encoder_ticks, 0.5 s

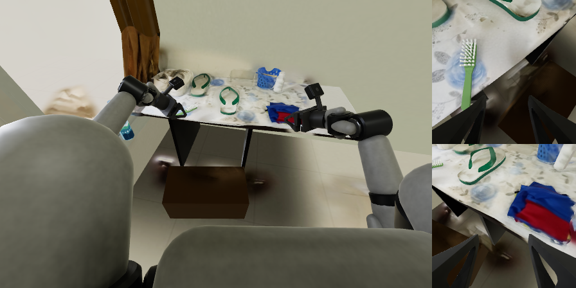R joints 4 31 15 -139 23 66 -25, 566 -220 105, 77 36 -53, 42 -91 0, 65. L joints -27 40 -12 -98 9 48 -56, 640 221 74, 44 -50 -75, -75 -66 -1, 54. Torso joints 200. Base. Camera 64 61 482, 69 1 -72, 2 -100 0
2095,2402,2214,470,2307,2799,1761,65,1735,2498,1917,929,2146,2598,1416,54,200,0,0,2048

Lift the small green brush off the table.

2095,2402,2214,470,2307,2799,1761,65,1735,2498,1917,929,2146,2598,1416,55,200,25,0,2062
